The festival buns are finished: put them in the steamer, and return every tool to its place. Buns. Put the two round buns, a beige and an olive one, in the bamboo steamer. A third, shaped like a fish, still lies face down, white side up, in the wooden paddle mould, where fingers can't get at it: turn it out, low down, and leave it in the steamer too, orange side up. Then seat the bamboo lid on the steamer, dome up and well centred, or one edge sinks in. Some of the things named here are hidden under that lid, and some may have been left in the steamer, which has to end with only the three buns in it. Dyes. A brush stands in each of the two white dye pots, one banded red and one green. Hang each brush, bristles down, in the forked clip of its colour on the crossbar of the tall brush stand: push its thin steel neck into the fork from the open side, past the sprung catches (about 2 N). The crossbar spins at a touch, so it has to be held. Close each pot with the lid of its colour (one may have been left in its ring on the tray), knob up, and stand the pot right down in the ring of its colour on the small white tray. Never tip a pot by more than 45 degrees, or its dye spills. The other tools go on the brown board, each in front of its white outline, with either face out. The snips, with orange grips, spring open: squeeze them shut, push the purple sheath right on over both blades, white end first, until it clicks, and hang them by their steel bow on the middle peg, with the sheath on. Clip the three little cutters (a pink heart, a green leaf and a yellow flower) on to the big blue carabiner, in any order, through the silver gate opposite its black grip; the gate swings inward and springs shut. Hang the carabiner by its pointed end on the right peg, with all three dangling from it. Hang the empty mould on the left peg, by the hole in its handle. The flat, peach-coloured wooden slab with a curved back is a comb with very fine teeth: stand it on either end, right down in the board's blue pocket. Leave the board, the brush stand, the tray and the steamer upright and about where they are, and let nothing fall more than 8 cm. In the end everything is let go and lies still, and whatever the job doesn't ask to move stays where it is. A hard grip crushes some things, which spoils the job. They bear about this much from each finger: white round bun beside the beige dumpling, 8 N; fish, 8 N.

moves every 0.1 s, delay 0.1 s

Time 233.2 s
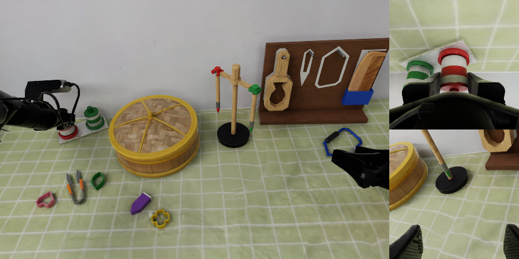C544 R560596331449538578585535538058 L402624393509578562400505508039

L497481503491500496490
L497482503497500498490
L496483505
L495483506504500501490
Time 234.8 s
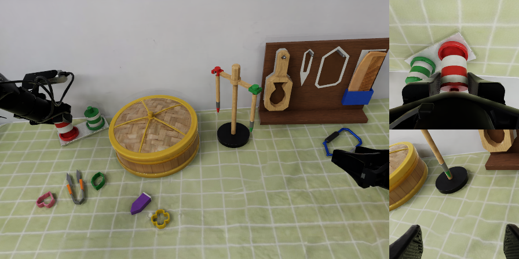C544 R560596331449538578585535538058 L402621393514585551401512507039

hold
hold
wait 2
L501502498
L503503496
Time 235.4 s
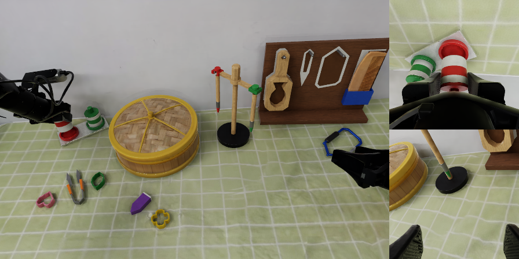C544 R560596331449538578585535538058 L402621393514584552401512507039

L503505495
L504506495
L503507498
L502507500
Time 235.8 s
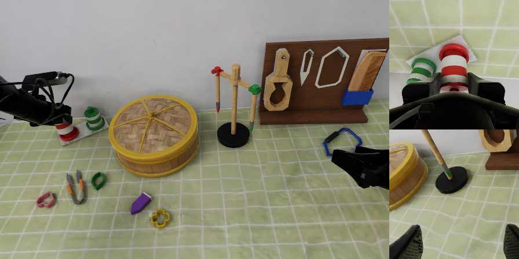C544 R560596331449538578585535538058 L402622392514584552401512507039

L501508502
L501510502
L501511503502500501490
L500511504504500502490
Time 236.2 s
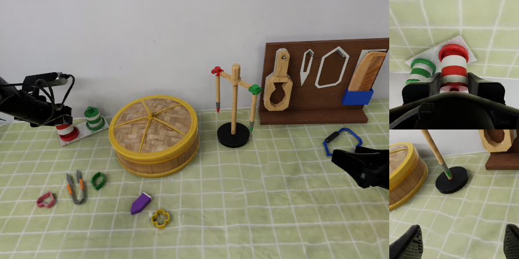C544 R560596331449538578585535538058 L402622392513584553401511507039

L500510502506500503490
L501509499506500504490
L502510497506500504490
L503511497506500503490
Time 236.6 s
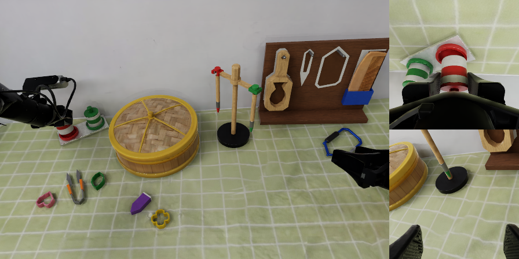C544 R560596331449538578585535538058 L401623393510580560400507507039

L503512496506501503490
L503512496506501503490
L504513495505501503490
L504513495505500503490
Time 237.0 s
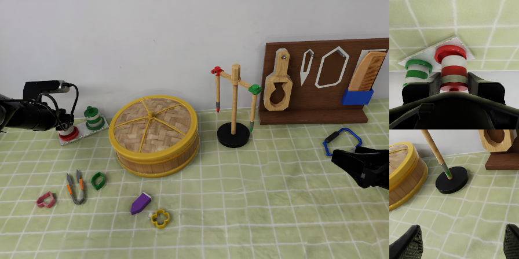C544 R560596331449538578585535538058 L401623393507574567400503508039

L504513495503500502490
L504513496
L503512496
L504513496497501499490
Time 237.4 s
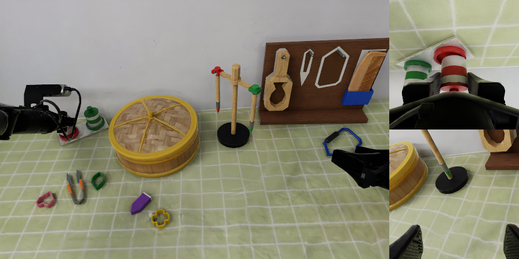C544 R560596331449538578585535538058 L401623393504570572400499507039

L504513496497501499490
L504513496497501499490
L503512496497501499490
L503511496497501499490
L503511496497501499490
L503511496497501499490
L503510496497501499490
L503509497
L502509497
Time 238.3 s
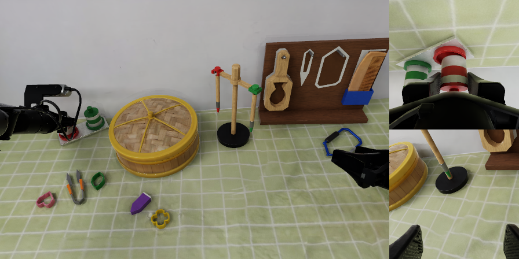C544 R560596331449538578585535538058 L401623393504570572400498507039

L501509497
L502509497
L502509497
L501504497
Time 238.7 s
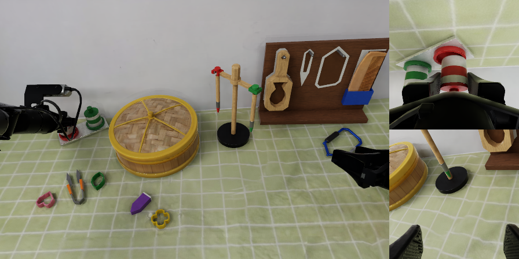C544 R560596331449538578585535538058 L401623393504570572400498507039

L501501497
L501497497497500498490
L502494497497501498490
L503492497491501495490
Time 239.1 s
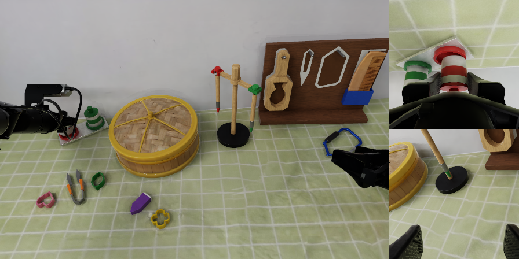C544 R560596331449538578585535538058 L401623393504571571400498507039

L503491498487501493490
L502489498483501492490
L501488498482501492490
L498483501489500496490
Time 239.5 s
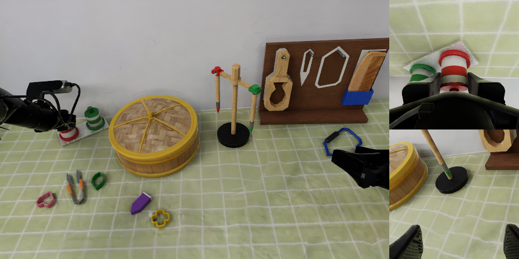C544 R560596331449538578585535538058 L403625392511581558401508508039

L497482501496500498490
L497483502
L497483504503500501490
L497483505504500501490
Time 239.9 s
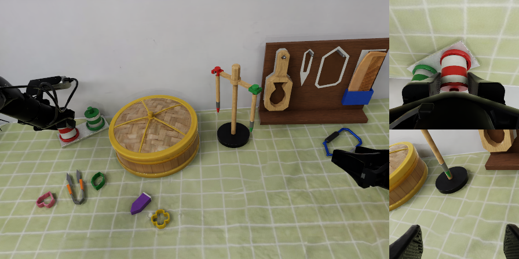C544 R560596331449538578585535538058 L404625391514586550401512507039

L496483505504500501490
L496484505504500501490
L497485505503500501490
L497486505503500501490
L498488504503500501490
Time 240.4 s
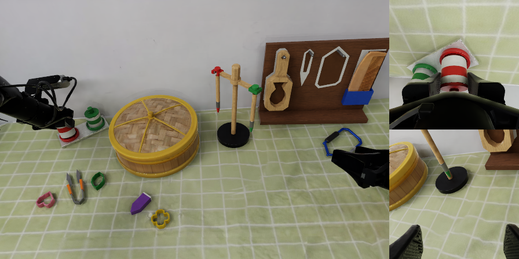C544 R560596331449538578585535538058 L403623391514585550401512507039

L499492502
L500496501
hold
hold
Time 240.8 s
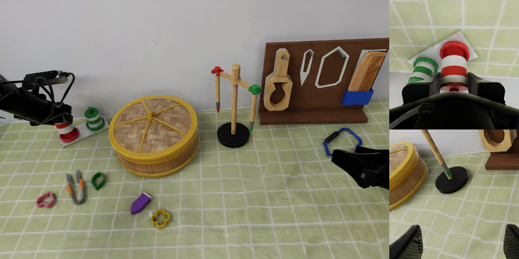C544 R560596331449538578585535538058 L403621391514585552401512507039

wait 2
L501502498
L502503496
L503504497
L503504499
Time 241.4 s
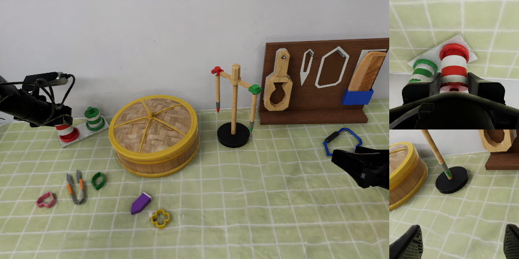C544 R560596331449538578585535538058 L403621390513585551401511507039

L502504501
L502505502
L502506503
L501507504502500500490
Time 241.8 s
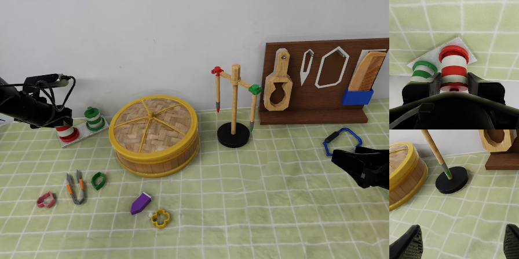C544 R560596331449538578585535538058 L403622390513584552401511507039

L501508504504500501490
L501510504505500502490
L502509502506500502490
L502506501507500502490
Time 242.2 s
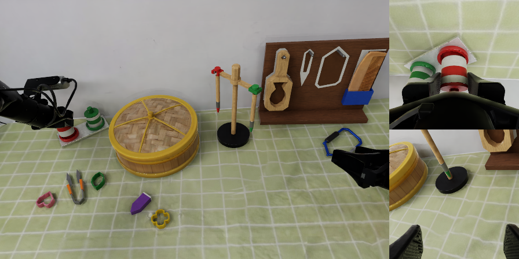C544 R560596331449538578585535538058 L402624391511582556401509508039

L502506500507500503490
L501503500508499503490
L502503499508499503490
L502503499508500503490
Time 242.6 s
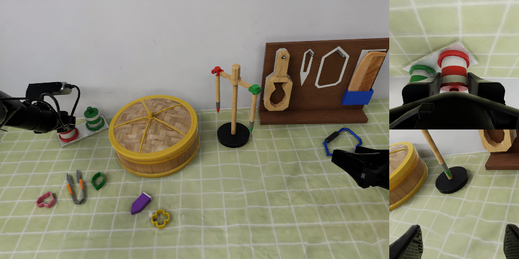C544 R560596331449538578585535538058 L403625391509578562400505508039

L502504499507500503490
L502505499507500503490
L502504500505500502490
L501504500
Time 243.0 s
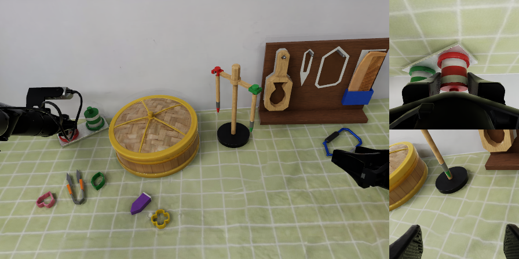C544 R560596331449538578585535538058 L403625391506572569400500509039

L501503500
L502504499
L502504499
L502504499
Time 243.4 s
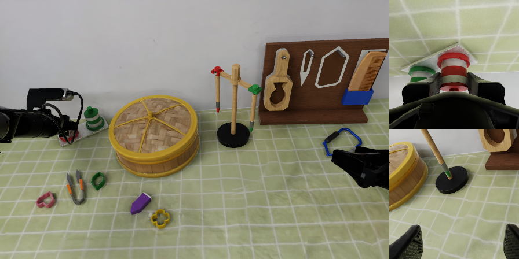C544 R560596331449538578585535538058 L403625391506571570400499509039

L502503499
L501503499
L501503499
L501503499
L501503499
L501503499
L500503499
L500503499
L500502499
L500502499
L500502500
L501502500
L501502500
L500502500
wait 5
L501501500499500500514
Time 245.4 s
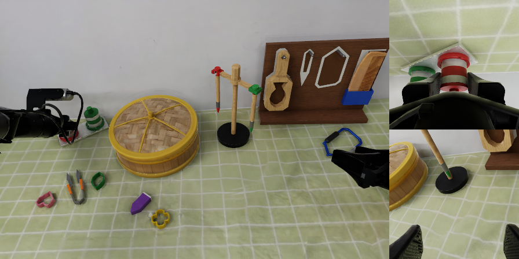C544 R560596331449538578585535538058 L403625391506571570400500508039

L500501500500500500513
L500500500500500500509
L500495501
L501494501
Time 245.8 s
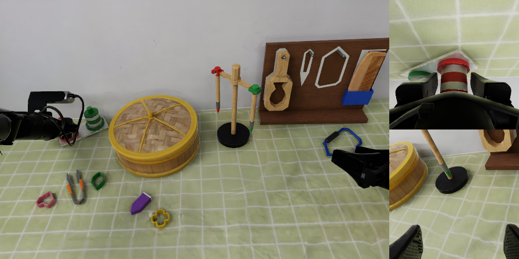C544 R560596331449538578585535538058 L403627390506572569400500508051

L501494501
L500481496
L499469490
L502450488501500500492
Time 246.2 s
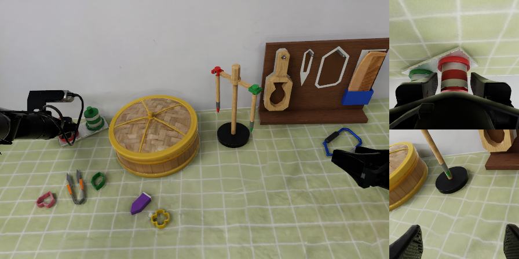C544 R560596331449538578585535538058 L403625390505572570400500508051

L504440488500501500492
L515440490498501500486
L525443492497502501490
L535461493495502501495
